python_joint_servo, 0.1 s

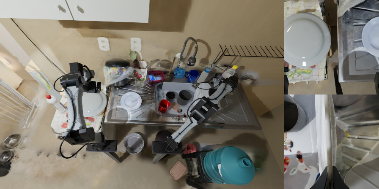R joints -47 126 123 -71 -10 -42, 354 -568 265, 31 -7 -95, -7 -100 5, 4. L joints 13 78 99 -84 6 12, 278 275 421, 45 0 -89, -1 -100 0, 98. Camera -185 -38 1098, 54 0 -84, 3 -100 2
right.servo_j([-0.821, 2.206, 2.146, -1.240, -0.181, -0.735])
right.gripper.move(0.004)
left.servo_j([0.231, 1.362, 1.725, -1.472, 0.110, 0.217])
left.gripper.move(0.098)

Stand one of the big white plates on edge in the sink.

right.servo_j([-0.819, 2.215, 2.142, -1.248, -0.176, -0.734])
right.gripper.move(0.000)
